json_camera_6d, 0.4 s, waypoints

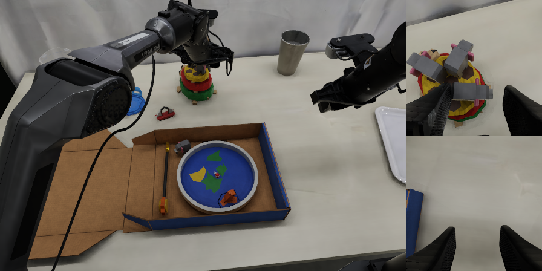R 277 -68 541, -7 26 96, 98 -18 12, 41. L 4 -201 696, 15 5 99, 97 18 -16, 49. Camera 548, -2 -63 -78
{"right": {"position": [0.277, -0.068, 0.541], "rotation": [-0.201, -0.949, 0.241, 0.977, -0.176, 0.122], "gripper": 0.041}, "left": {"position": [0.004, -0.201, 0.696], "rotation": [0.184, -0.983, 0.025, 0.971, 0.178, -0.157], "gripper": 0.049}}

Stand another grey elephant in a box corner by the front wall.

{"right": {"position": [0.277, -0.068, 0.541], "rotation": [-0.201, -0.949, 0.242, 0.977, -0.176, 0.122], "gripper": 0.042}, "left": {"position": [0.001, -0.199, 0.702], "rotation": [0.176, -0.984, 0.029, 0.974, 0.170, -0.150], "gripper": 0.050}}
